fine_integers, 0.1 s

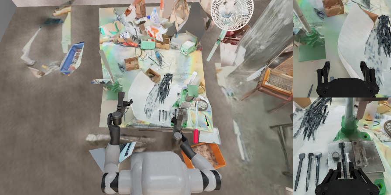R 468 -208 77, 83 -16 -54, -18 -98 0, 18. L 565 216 257, 79 -13 -60, -15 -99 1, 72. Camera 54 48 1408, 42 0 -91, -2 -100 -1
46799,-20833,7722,26673,-2454,14611,1799,56546,21608,25743,27376,-2053,13571,7240

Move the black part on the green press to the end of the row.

46915,-20878,7198,26660,-2478,14641,1932,56546,21608,25743,27376,-2053,13571,7240
